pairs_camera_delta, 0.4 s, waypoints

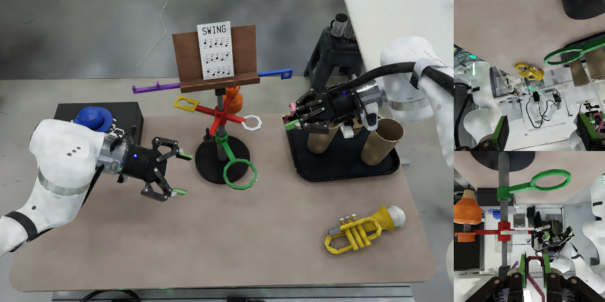R 158 -76 866, -91 33 27, 14 83 -54, 23. L -94 61 841, 86 28 42, 12 -92 36, 87. Camera 982, -1 -54 -84

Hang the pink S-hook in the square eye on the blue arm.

R: position x=+15 y=-45 z=+3 rotation rx=+0.4 ry=+5.3 rz=-4.6 grip=-23 | L: position x=-81 y=-27 z=+31 rotation rx=+8.3 ry=+0.1 rz=+13.3
